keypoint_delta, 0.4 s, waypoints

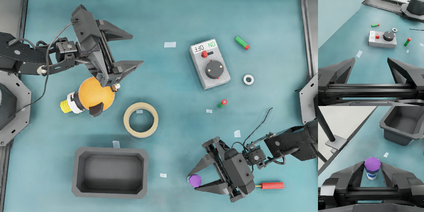R 109 718 -40, -80 46 -40, -45 -1 89, 31. L -53 623 266, 85 43 31, 38 -7 -92, 67. Camera 781, 2 98 20, 100 -2 0

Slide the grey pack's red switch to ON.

R500500499507500485492500519 L499500500500500500500499500
